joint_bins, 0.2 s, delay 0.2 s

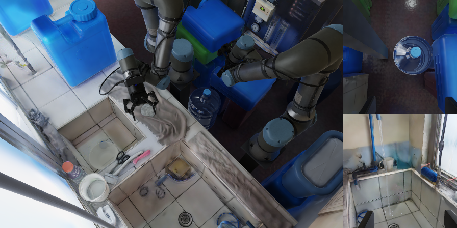R joints -74 -101 -148 43 138 -20, 394 -122 246, 38 88 -26, 92 -40 0, 88. L joints -189 -104 -133 -23 93 -9, -186 -140 23, 1 -22 -98, -100 -2 -1, 87. Camera 650 324 1284, -30 -33 -89, -74 67 0

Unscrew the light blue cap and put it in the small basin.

128 128 128 128 128 128 255 125 93 140 150 129 127 253
